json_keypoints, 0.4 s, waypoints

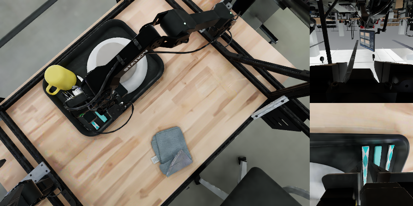R 74 95 21, 0 28 -96, -1 96 28, 13. L -2 247 387, 0 -100 -1, 100 0 3, 50. Camera -116 -11 701, 10 -7 -99, -68 -73 -1
{"right": {"points": [73.9, 62.4, 136.8, 74.4, 79.7, 17.0, 74.0, 111.3, 26.0]}, "left": {"points": [-1.7, 367.1, 388.7, 32.9, 247.0, 388.2, -36.8, 247.2, 386.2]}}

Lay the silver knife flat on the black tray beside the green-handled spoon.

{"right": {"points": [74.5, 65.6, 144.0, 75.0, 78.2, 22.8, 74.5, 119.4, 34.6]}, "left": {"points": [-1.8, 367.1, 388.8, 33.2, 247.1, 388.2, -37.1, 247.2, 386.2]}}
